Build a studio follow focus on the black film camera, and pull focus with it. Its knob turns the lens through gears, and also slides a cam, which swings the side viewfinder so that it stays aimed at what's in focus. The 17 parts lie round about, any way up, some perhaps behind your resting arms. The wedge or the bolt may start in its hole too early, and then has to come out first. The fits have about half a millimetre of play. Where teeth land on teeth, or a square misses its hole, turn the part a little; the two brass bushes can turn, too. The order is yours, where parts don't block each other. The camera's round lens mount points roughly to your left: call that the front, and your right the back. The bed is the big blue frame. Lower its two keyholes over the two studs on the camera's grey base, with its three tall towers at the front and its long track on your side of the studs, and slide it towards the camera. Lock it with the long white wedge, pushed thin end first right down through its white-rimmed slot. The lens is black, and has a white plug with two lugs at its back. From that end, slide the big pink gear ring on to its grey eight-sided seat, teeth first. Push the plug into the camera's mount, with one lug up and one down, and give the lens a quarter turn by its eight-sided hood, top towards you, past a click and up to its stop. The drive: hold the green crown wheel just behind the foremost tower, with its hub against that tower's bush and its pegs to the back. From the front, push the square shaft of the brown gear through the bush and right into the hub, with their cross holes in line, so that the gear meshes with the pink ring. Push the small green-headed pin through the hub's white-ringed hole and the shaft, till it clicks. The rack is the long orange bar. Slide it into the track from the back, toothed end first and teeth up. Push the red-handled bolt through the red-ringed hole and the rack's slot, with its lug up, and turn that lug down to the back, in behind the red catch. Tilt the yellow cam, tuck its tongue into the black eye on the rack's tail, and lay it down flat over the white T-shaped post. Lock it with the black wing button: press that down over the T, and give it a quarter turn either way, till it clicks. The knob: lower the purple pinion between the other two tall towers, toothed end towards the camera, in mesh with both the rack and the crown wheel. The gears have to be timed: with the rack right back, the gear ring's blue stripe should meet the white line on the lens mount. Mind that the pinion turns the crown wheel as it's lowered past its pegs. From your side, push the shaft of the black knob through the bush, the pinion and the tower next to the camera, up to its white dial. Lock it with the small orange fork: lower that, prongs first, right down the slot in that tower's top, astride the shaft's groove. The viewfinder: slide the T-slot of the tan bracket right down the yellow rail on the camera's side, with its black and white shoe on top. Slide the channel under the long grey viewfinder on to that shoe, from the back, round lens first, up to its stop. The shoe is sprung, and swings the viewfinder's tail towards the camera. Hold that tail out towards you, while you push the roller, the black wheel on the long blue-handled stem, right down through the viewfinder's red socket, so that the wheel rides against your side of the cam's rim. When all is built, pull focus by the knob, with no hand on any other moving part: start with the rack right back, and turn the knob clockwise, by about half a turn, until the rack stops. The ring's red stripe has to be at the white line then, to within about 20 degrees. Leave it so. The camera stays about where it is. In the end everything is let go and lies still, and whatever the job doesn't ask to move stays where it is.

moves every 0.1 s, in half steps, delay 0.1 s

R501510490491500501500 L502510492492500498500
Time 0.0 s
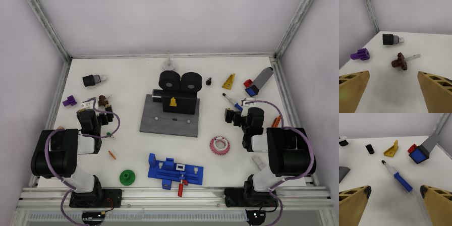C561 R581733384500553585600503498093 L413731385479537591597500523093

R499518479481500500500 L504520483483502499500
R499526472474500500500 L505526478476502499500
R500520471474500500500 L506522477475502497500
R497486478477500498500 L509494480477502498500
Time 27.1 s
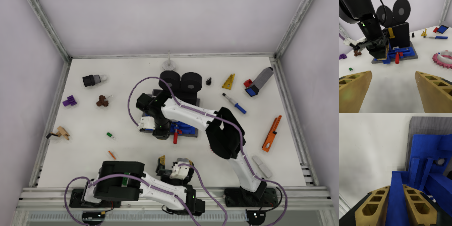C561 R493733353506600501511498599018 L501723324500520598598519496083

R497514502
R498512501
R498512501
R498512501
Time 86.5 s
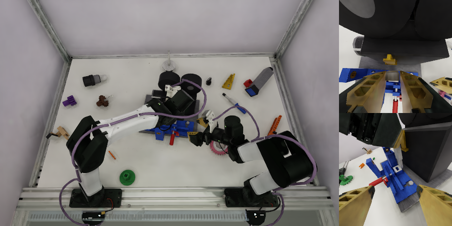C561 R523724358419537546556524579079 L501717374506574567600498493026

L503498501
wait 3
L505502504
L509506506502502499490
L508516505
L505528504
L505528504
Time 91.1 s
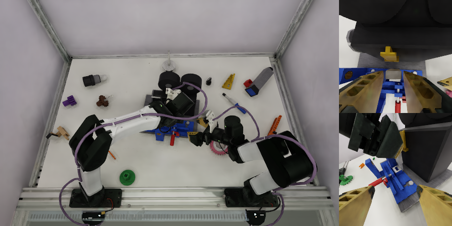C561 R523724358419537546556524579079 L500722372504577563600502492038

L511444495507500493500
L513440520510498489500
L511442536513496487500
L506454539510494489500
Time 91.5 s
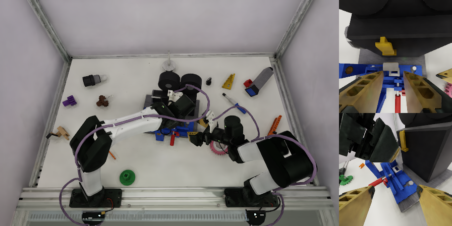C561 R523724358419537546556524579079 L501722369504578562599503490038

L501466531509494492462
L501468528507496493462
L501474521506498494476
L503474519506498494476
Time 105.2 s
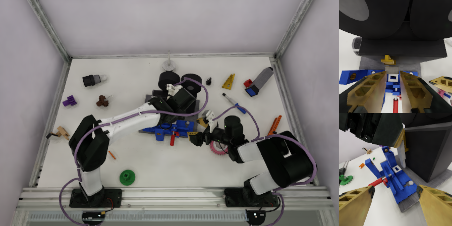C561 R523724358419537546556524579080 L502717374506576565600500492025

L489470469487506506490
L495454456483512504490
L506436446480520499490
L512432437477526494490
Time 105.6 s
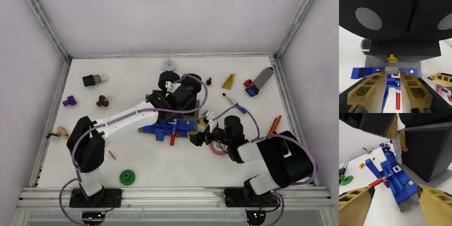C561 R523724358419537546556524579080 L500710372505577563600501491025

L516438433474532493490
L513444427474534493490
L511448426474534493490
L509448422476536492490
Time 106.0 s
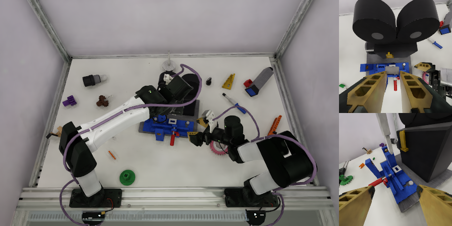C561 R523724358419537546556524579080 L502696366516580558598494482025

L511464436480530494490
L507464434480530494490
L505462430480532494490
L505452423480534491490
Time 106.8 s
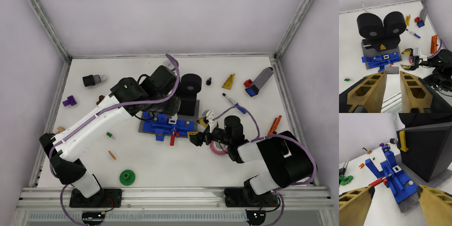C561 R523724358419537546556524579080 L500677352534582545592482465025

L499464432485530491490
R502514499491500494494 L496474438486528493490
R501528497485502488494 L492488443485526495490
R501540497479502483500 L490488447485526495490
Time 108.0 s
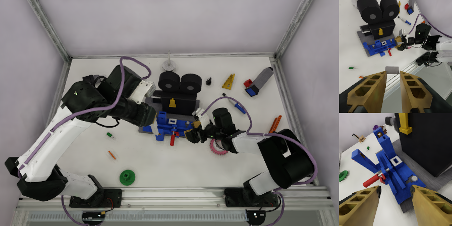C561 R519731359428560535559528575052 L482668335545585529584471454025

R491496497491496479500 L461548454472512501490
R495496489491494475491 L465548446471512500490
R498496482487494473491 L466552441467512497490
R494488480488492470495 L456562433463510498490
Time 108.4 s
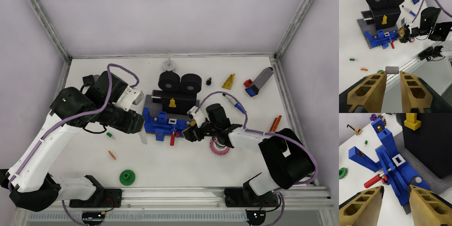C561 R517731358433568529560527576043 L472672329543587523585469457025

R498488482492494477500 L470548443467510497490
R503484472488490470500 L483548449474514486490
R505478461485488462500 L492552458478514476490
R505462456487484461500 L509562492480514470490
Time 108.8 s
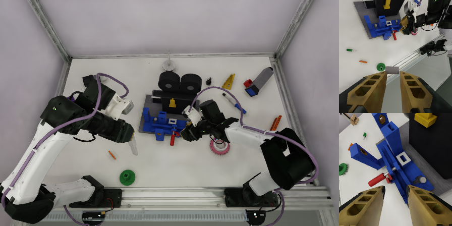C561 R515729356440577522559524577040 L464678322543589515585465461025

R512462449487484461500 L537550531488518463490
R528474444486486459500 L558546560494522461490
R535472439486486459500 L560550573497522459490
R537466440487486461500 L555552577499520458490
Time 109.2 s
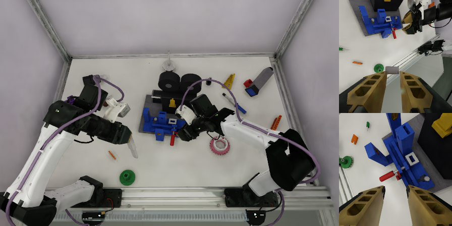C561 R513723352451586514556519581040 L464686326552585511581455462025

R538462442489486464500 L546550575501518457490
R535466451492488469500 L543538558501518461490
R529470460494488473500 L536536548502516463490
R523472469497488478500 L530532538502516466490
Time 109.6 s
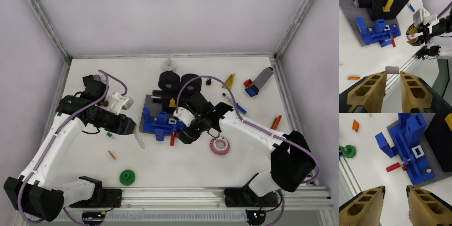C561 R515718346462592507553516583040 L467694337562578510574447459025

R516472477500488481500 L522534534500514467490
R516478480499490484500 L521532529498512471490
R515482483499490484500 L521530522496512472490
R514488484499492484500 L521524515497512473490
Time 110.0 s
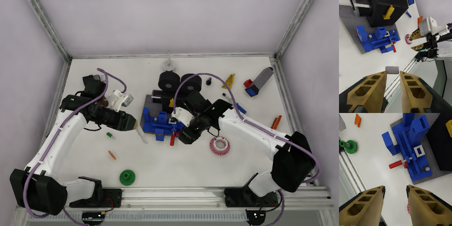C561 R515714344466594506550512586040 L467698342568573512569442456025

R512490485497492485500 L519524511495510474490
R513494487497494485500 L518524510494510476490
R513496487497494485500 L518526510494510476490
R513498487497494485500 L517526508492510477490
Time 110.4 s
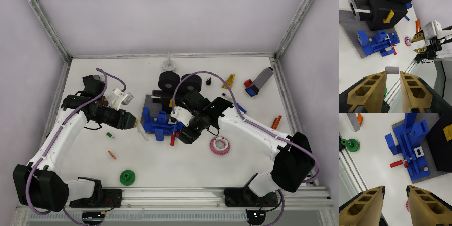C561 R515712344468595507548510587040 L468699345571569512566440455025

R511500488497494488500 L517524504493510478490
R512502490497496488500 L518518498492510481490
R512504490495496489500 L517516494492508481490
R512504490495496489500 L517516494491508482490
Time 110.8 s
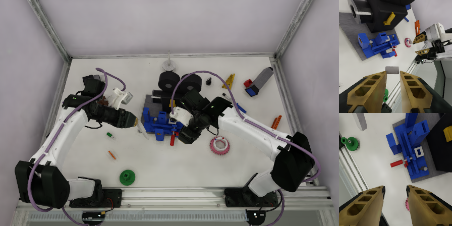C561 R515711343469595507547509588040 L468701347573568513565440453025

R511504491496496491500 L516516492489508483490
R509502492497498492500 L516514492489508483490
R507502493498498494500 L515510493490506485490
R505502497 L512502492494506487490
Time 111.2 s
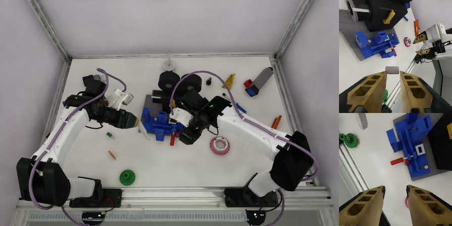C561 R516711342473596505546509588040 L468703347574566510562437454025

L511494495498504489490
L507494496500502493490
L503498498
hold
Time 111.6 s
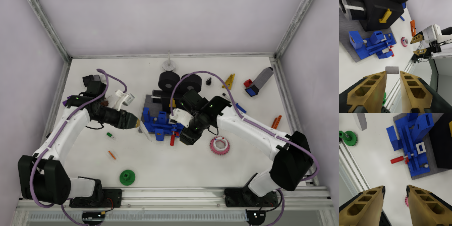C561 R516711342474596505546508589040 L470703346578563508558433454025

hold
R480502510500494493500 L488520518502498492490
R463504520500486486500 L477542534507496481490
R453506526500480481500 L472556545508496476490
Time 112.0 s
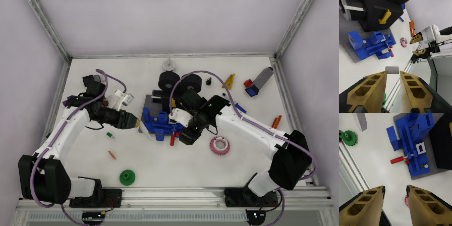C561 R515711343476597504544508589040 L469704347579560508557432454025

R450518525499476477500 L469558544515496471490
R452526522499474472500 L467550545524496468490
R464526514499478472500 L472534535526498471490
R464534511499478472500 L466534529530496469490
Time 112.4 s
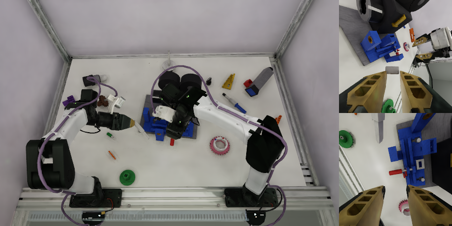C561 R503714349485599502534503594040 L463716353586549515550425457025

R463538510499478472500 L461534525535494465490
R462542511497478473500 L453542512532488465490
R467546505497478473500 L451546501531486468490
R475544502497482478500 L458532480515486483490
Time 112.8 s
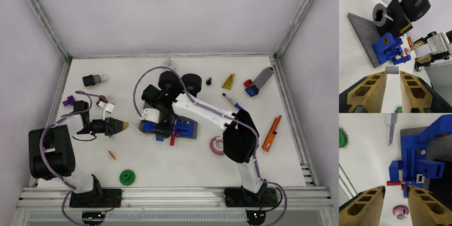C561 R493719352495600501522500598040 L456725356591533526541422453025

R476538504501486483500 L463522465499488498490
R485532503501490490500 L474494471498494511490
R496530501500494493500 L483474478499498517490
R500528500 L488462482502500525490
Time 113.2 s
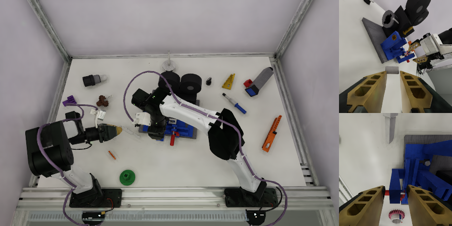C561 R488725353501600501515499599040 L450728354589529535543423452025

R498532501 L483456489502500529490
R502544499 L471446502506498539490
R505554497498500494500 L462436511507496548490
R510552493496500493500 L457426507508492552490
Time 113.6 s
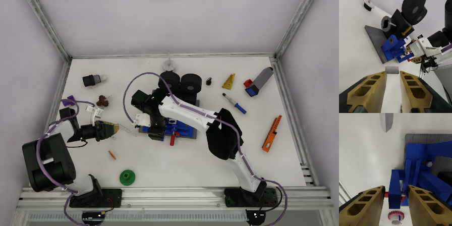C561 R488727353502600501514498599040 L446720355585537538553434447025

R512546492496500493500 L455424501506490553490
R509536492497500495500 L467452490499490539490
R508528495 L472468487495492532490
R507524496 L474474486495490529490
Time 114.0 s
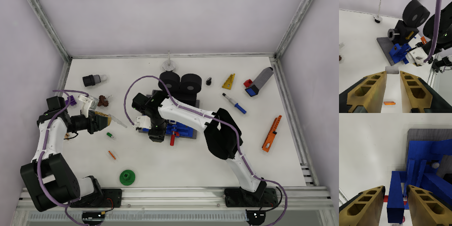C561 R489731353503600501514499599040 L440709358574550545567453443025

R506522494 L470462491500490533490
R506522494 L468448492508490535490
R507522493497500495460 L468450495508490535490
R506518494497500495460 L467460493507488533490
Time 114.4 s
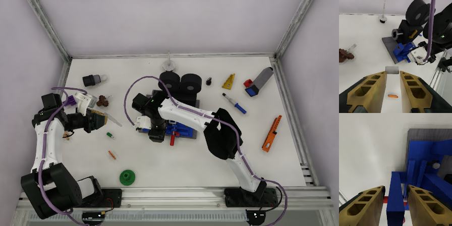C561 R489732352503600501514499599029 L436704358566557550574463444025

R505514497498500497483 L467466493506488534490
R505514497498500497483 L465466494507488533490
R505514497498500497483 L465460494508486535490
R505512497 L465460494510486534490
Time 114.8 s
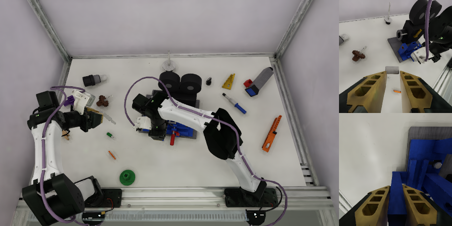C561 R489732352504600501514499599018 L433699358557562555580475445025

R505512497 L467462493509486532490
R505512497 L471466492509488528490
R503512498 L475472495506490524490
R503512498 L480472494506490520490
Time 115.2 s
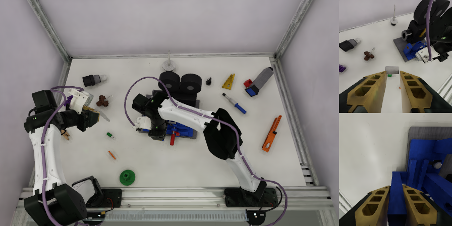C561 R489732352504600501514499599018 L429695358548564560584486447025

R503512498 L484468494506492517490
R505512497 L487464494508492516490
R503512498 L487462494509492518490
R503512498 L488466493507494515490
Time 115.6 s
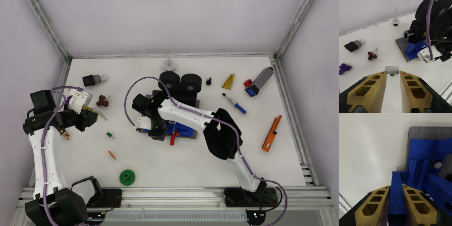C561 R489732352504600501514499599018 L428693357545564562585491448025

R503512498 L490472495504494514490
R503512498 L491478497503494512490
R503512498 L491480497502494511490
R503512498 L490480495502494511490
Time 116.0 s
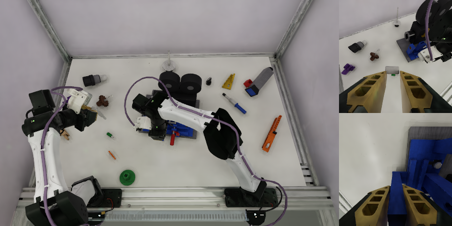C561 R489732352504600501514499599018 L428692357543564564586493449025

R503512498 L491480497502494511490
R503512498 L492484495503496508490
R503512498 L495492496501496504490
R503512498
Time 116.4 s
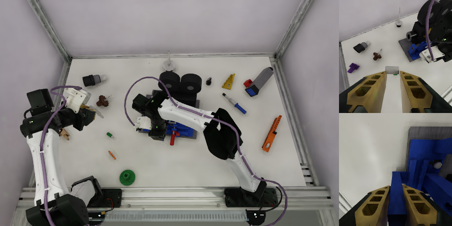C561 R489732352504600501514499599018 L426689357539565565587498450025

R503512498
R503512498
R503512498
R503512498
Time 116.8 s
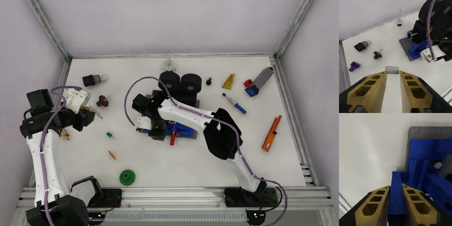C561 R489732352504600501514499599018 L426690357538566565587498451025

R503512498
R503512498
R503512498
R503512498
R503512498
R503510498
R504508499499500498490
R507506500
R508502502502498499490
R511498502
R511496502503498501490
R512494504
R512492504
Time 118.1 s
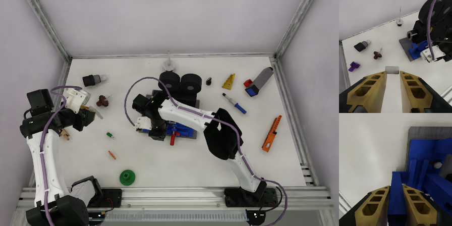C561 R489732352503600501514498599018 L426690357538566565587498451025

R512492504
R512492504
R512492504
R512492504
R512492504
R512492504
R512492504
R512492504
R512492504
R512492504
R512492504
R512492504
R512492504
R512492504
R512492504
R510492512503500501490
R509492521508500502490
R510494522508500502490
R514494525507500500490
R511494528507498500490
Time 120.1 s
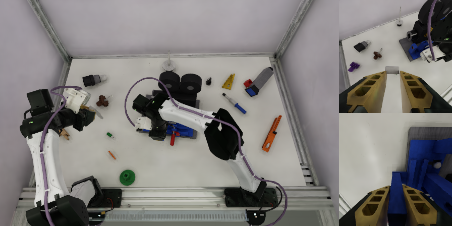C561 R489732352503600502514498599018 L426690357538565565587498451025

R511494531507498500490
R510492537508498502490
R508492542508498502490
R509492547508498502490
R507492548508498502490
R507492548509498503490
R506492546509500503490
R505492544511502502490
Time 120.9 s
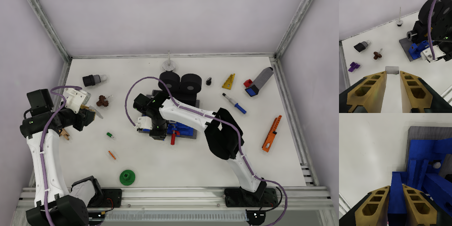C561 R489732353503600501512498599018 L426690357538565565587498451025

R505492544511502502490
R505492544511502502490
R504492543511502502490
R504492543511502502490
R505492544511502502490
R504492543511502502490
R504492543511502502490
R505492544511502502490
R505492544511502502490
R504492543511502502490
R504492543511502502490
R505492544511502502490
R500500500500500500490
hold
hold
R504500507
R504498514504502499490
R504498521507504500490
R508496523508504502490
R511494528510506501490
R510492534510504501490
R508492535511504502490
R506492539511504502490
R505492544509504503490
R506492546511504502490
R504490550512504504490
R506490549512504504490
R506490549510504505490
R506490549512504504490
R506492549512504504490
R506492549512504504490
R506490549512504504490
R506492549512504504490
R506492549512504504490
R506492549512504504490
R506490549512504504490
R506492549512504504490
R506492549512504504490
R506492549512504504490
R506490549512504504490
R506492549511504502490
R500500500500500500490
hold
hold
R504500507
R504498514503504501490
R504498521507504500490
R506496524508504502490
R510494530510506501490
R510494534510506501490
R508492535511504502490
R506492539511504502490
R506492546511504502490
R506492549512504504490
R504492550512504504490
R504492550512504504490
R504492550512504504490
R504490550512504504490
R504492550512504504490
R504492550512504504490
R504490550512504504490
R504492550512504504490
R504490550512504504490
R504490550512504504490
R504490550512504504490
R504490550512504504490
R504492550512504504490
R504492550512504504490
R504492550512504504490
R504492550512504504490
R500500500500500500490
hold
hold
R504500507
R504498514503504501490
R504496521508504502490
R506496524508504502490
R510494530510506501490
R510492534511506502490
R508492535511504502490
R506492539511504502490
R506492546509504503490
R506492549512504504490
R504490550512504504490
R504490550512504504490
R504490550512504504490
R504490550512504504490
R504490550512504504490
R504490550512504504490
R504490550512504504490
R504490550512504504490
R504490550512504504490
R504490550512504504490
R504490550512504504490
R504490550512504504490
R504490550512504504490
R504490550512504504490
R504490550512504504490
R504490550512504504490
R500500500500500500490
hold
hold
R504500507
R504498514503504501490
R504498521507504500490
R506496524508504502490
R511494528510506501490
R510494534511506502490
R508492535509504503490
R506492539509504503490
R505492544509504503490
R504492547509504503490
R504492550510504505490
R504490550510504505490
R504492550510504505490
R504492550510504505490
R504490550510504505490
R504492550510504505490
R504492550512504504490
R504492550512504504490
R504492550512504504490
R504492550510504505490
R504492550510504505490
R504492550512504504490
R504492550512504504490
R504492550510504505490
R504492550510504505490
R504490550512504504490
R500500500500500500490
hold
hold
R504500507
R504498514503504501490
R504498521507504500490
R506496524508504502490
R510494530510506501490
R510492534511506502490
R508492535509504503490
R506492539509504503490
R505492544509504503490
R504492547510504505490
R504490550510504505490
R504490550510504505490
R504490550510504505490
R504490550510504505490
R504492550510504505490
R504490550510504505490
R504490550510504505490
R504490550512504504490
R504490550510504505490
R504490550510504505490
R504490550510504505490
R504490550512504504490
R504490550510504505490
R504490550510504505490
R504490550512504504490
R504490550512504504490
R500500500500500500490
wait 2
R504500507
R514500503499504496490
R522500497500506493490
R522500497500506493490
R523500499500504493490
R525500498498502494490
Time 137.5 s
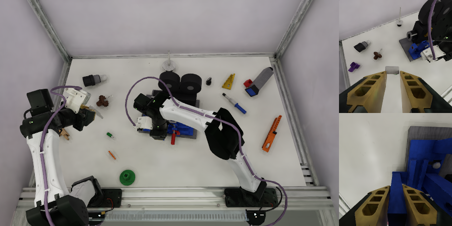C561 R489732353502600501512498599018 L426690357538565565587498451025

R522500497498504494490
R521500499498508494490
R517500501498510494490
R517498504500514493490
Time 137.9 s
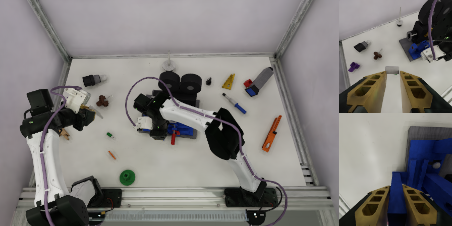C561 R489732353502600502512498599018 L426690357538565565587498451025

R518498502500510493490
R520498501500508493490
R520498501500508493490
R520500501500508493490
R514498503501508497490
R509496503502506499490
R505496504
R505496504
R506496506502506499490
R506496506502506499490
R506496506502506499490
R506496506502506499490
R507496507502506499490
R509496506502506499490
R507496507502506499490
R506496506502506499490
R506496506502506499490
R506496506502506499490
R506496506502506499490
R506496506502506499490
R507496507502506499490
R507496507502506499490
R512496507499514496490
R518496505500524493490
R517496504500522493490
R515496505500522493490
R520496501500516493490
R524496501500512493490
R528498499498508494490
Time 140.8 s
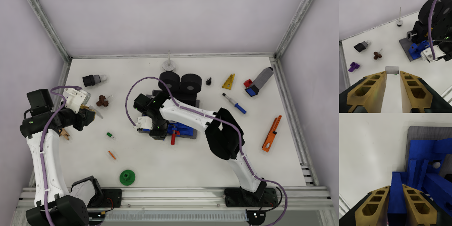C561 R489732353502600502513498599018 L426690357538565565587498451025

R531498496497502492490
R530498495499502491490
R530498495497502492490
R527498497497508492490
R523498499497512492490
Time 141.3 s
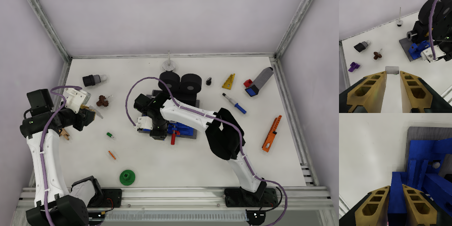C561 R489732353501600502513498599018 L426690357538565565587498451025

R523498499497512492490
R523496499497512492490
R523496499497512492490
R523496499497512492490
R523498499497512492490
R523498499497512492490
R523498499497512492490
R523498499497512492490
R523496499497512492490
R523496499497512492490
R523498499497512492490
R523498499497512492490
R523498499497512492490
R523496499497512492490
R523496499497512492490
R523498499499512491490
R523498499497512492490
R523496499497512492490
R523498499497512492490
R523498499497512492490
R523498499497512492490
R526498500499512491490
R528498499497512492490
R528500499497512492490
R529500498499512491490
R529500498499512491490
R531500499497512492490
R531500499496512491490
R529500498496512491490
R529500498496512491490
R529500498496512491490
R529500498496512491490
R531500499498512489490
R529500498498512489490
R529500498496512491490
R531500499496512491490
R529500498496512491490
R529500498496512491490
R531500499498512489490
R529500498496512491490
R524500501498508494509
R518500502499506496500
R512500504501504497500
R507500507500502500500
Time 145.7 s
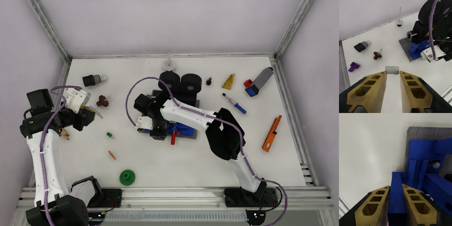C561 R489732353501600502513497599018 L426690357538565565587498451025

R506500506
R504500507
R506500506
R506500506
R510502505501504497500
R517502504499504496500
R521502503498506494500
R525504503497506492500
R527504501497506492500
R527504501496508491500
R530504502496508491500
R532504501496508491500
R533504500496510491500
R533504500496510491500
R533504500496510491500
R533504500496510491500
R533504500496510491500
R533504500496510491500
R533504500496510491500
R533504500496510491500
R533504500496508491500
R533504500496510491500
R533504500496510491500
R533504500496510491500
R533504500496508491500
R533504500495508489500
R533504500495510489500
R533504500495510489500
R533504500495510489500
R527504501497508492490
R522502505498506494490
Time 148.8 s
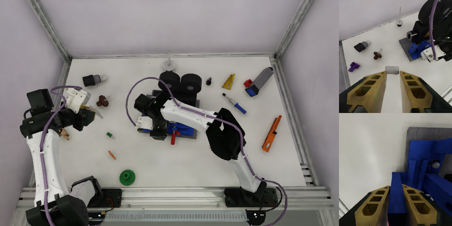C561 R489732353501600503513497599018 L426690357538565565587498451025

R522502505498506494490
R515502505498504497490
R509502506499504498490
R509500506
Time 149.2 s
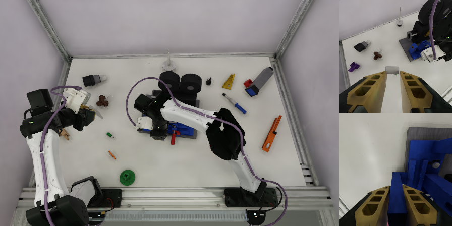C561 R489732353501600503513497599018 L426690357538565565587498451025

R507500507500504500490
R504500507
R506500506
R506500506
R506500506500502500517
R506500506500502500517
R506498506500502500513
R499482510
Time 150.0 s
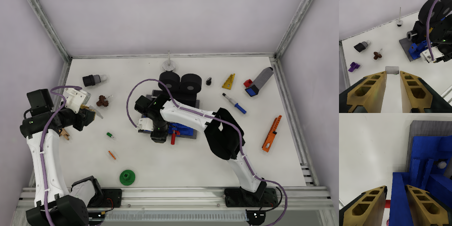C561 R490735352503600501513499599033 L426690357538565565587498451025

R496474512504502507500
R494474509504502507500
R493474507504502507500
R492474505504500507500
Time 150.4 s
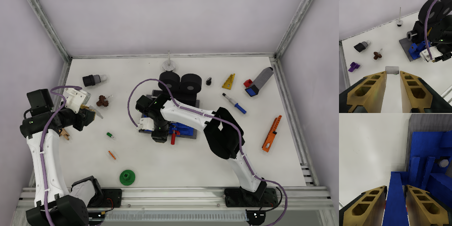C561 R491736353503600501514499599033 L426690357538565565587498451025

R492476505503500505500
R492476505503500505500
R493478504505500504500
R500484500
R501490497
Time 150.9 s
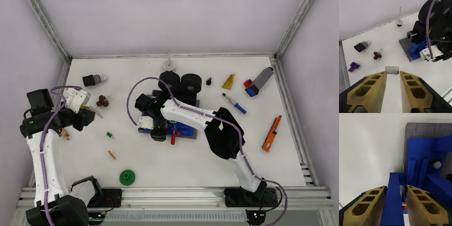C561 R490734354501600502514498599033 L426690357538565565587498451025

R502496496
R502502496
R503502498
R503502498
R503502498
R503502498
R503502498
R502502496
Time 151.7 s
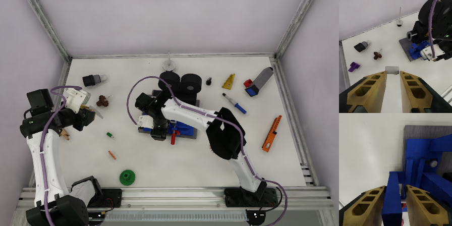C561 R490732354501600503514497599033 L426690357538565565587498451025

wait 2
R507502496496500498500
R511502491494500494500
R510502489493498493500
R505500490493498493500
R498498494493496493500
